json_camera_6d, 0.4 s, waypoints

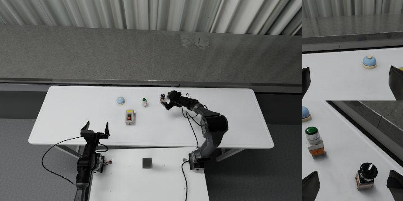R 98 -15 1068, -64 -24 73, 63 -71 31, 77. L -304 136 912, 3 -78 63, 100 7 4, 100. Camera 1029, 0 -51 -86
{"right": {"position": [0.098, -0.015, 1.068], "rotation": [-0.445, -0.657, -0.609, 0.625, -0.714, 0.314], "gripper": 0.077}, "left": {"position": [-0.304, 0.136, 0.912], "rotation": [0.076, -0.622, -0.779, 0.997, 0.072, 0.040], "gripper": 0.100}}

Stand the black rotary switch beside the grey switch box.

{"right": {"position": [0.119, -0.026, 1.092], "rotation": [-0.323, -0.646, -0.691, 0.561, -0.719, 0.411], "gripper": 0.078}, "left": {"position": [-0.304, 0.136, 0.912], "rotation": [0.076, -0.622, -0.780, 0.997, 0.071, 0.040], "gripper": 0.100}}
